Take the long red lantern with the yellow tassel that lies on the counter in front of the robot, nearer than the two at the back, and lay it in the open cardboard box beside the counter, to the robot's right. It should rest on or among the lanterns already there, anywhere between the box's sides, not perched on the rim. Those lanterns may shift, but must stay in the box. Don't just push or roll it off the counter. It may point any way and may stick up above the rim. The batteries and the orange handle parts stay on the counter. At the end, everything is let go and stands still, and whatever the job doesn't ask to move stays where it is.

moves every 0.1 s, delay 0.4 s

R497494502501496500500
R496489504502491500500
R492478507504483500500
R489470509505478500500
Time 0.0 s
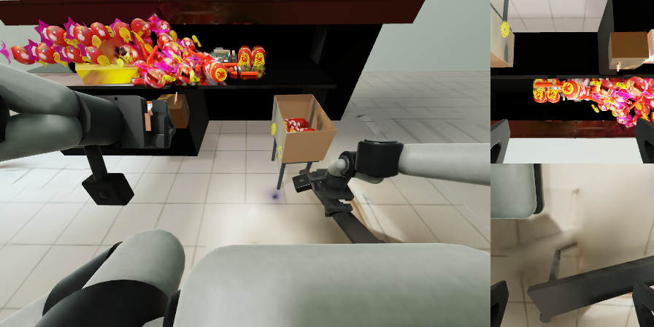C545 R560615320500600499500501600089e616527268 L456543317502560580400500503089e414563231

R489466510506476500500e494469488
R489466510506476500500e493469488
R491464515506477500500
R492465515506477500500
R492466513506477500500
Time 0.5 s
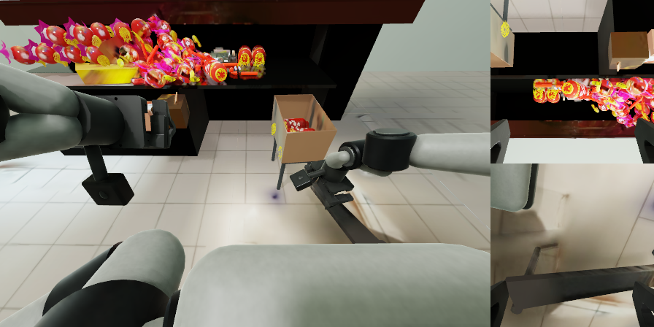C545 R554606322498600503472497596089e615521266 L456543317502560580400500503089e414563231

R492467512506477500500
R491467513506477500500e494484496
R491468512506478500500e493484499
R488465513507477500500
R485465512506476501500
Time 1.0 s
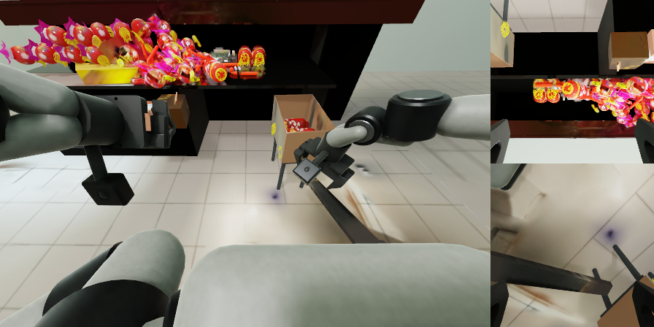C545 R546589326492599510433487573089e613511262 L456543317502560580400500503089e414563231

R487466512506476501500
R488468511505476501500
R487468510505476501500
R487468511505477501500
R485468510505476501500
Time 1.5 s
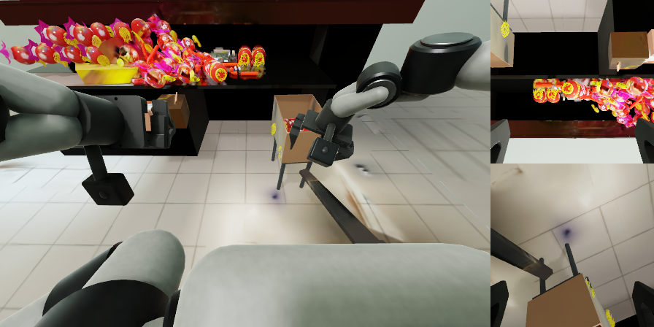C545 R540572331485598516409481536089e611506263 L456543317502560580400500503089e414563231

R485468511505476501500
R482472513505476501500
R479475516505476501500
R475488518504481500500
R473500520503485501500
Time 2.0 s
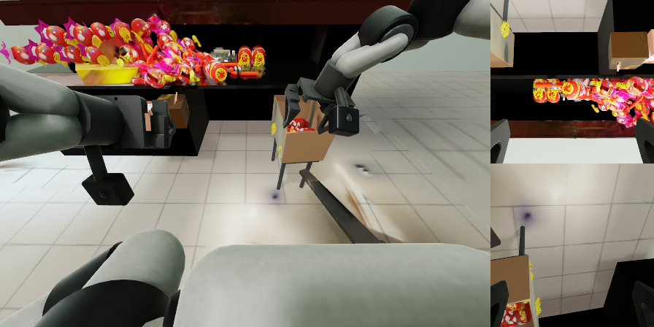C545 R533555336476596516403477491089e607506272 L456543317502560580400500503089e414563231

R478511517501491500500
R485516515
R492513510
R497509508
R499503506
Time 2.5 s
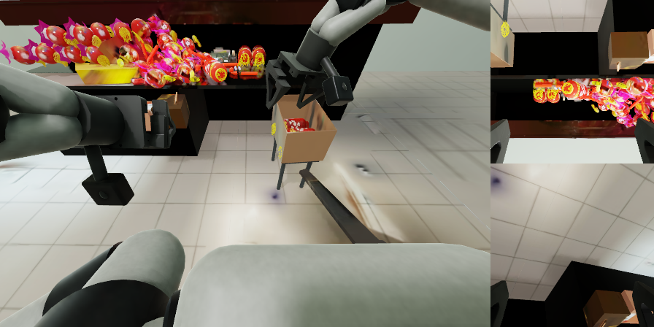C545 R522547344470594514412479457089e598510287 L456543317502560580400500503089e414563231

R501500504
R502500503
R502500504
R501500503
R502500503
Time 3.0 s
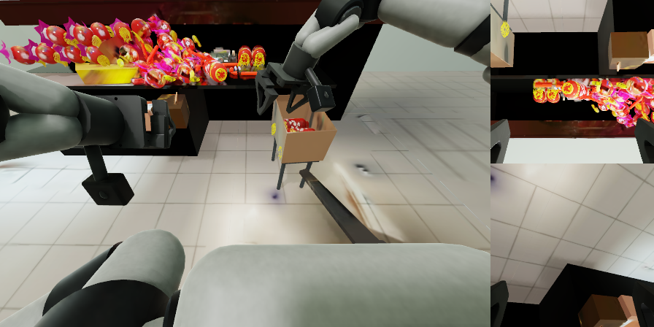C545 R518552347470595513413479455089e595514293 L456543317502560580400500503089e414563231

R501500502
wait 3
B505501501
B510503501
B514504501
B517506500
B517506500
B518506500
B518506500
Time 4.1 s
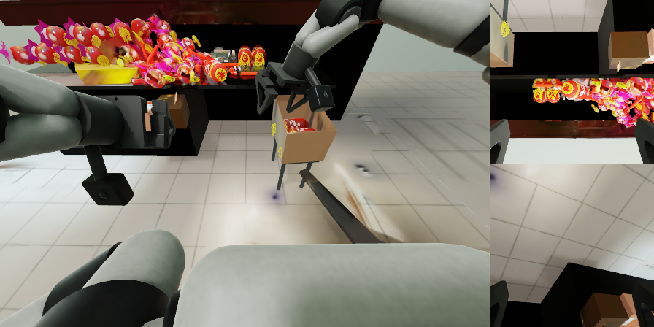C545 R519552348470594514413479456089e595514293 L456543317502560580400500503089e414563231

B518506500
B518507500
B518507500
B518507500
B518506500
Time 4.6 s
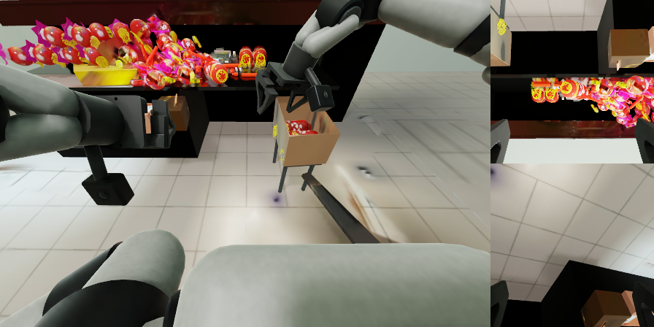C545 R519552348470594514413479456089e595514293 L456543317502560580400500503089e414563231

B518506500
B517506500
B517507500
B517507500
B518507500
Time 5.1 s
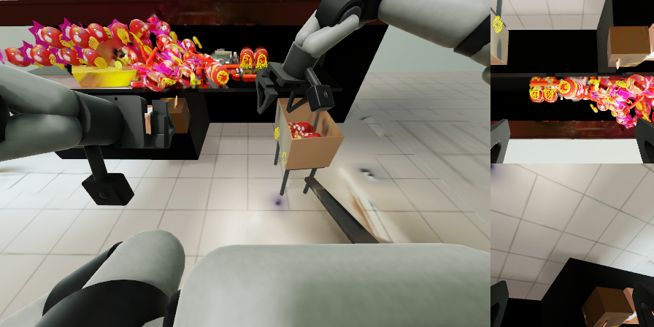C545 R519552348470594514413479456089e595514293 L456543317502560580400500503089e414563231

B518506500
B518506500
B518506500
B518506500
B518506500
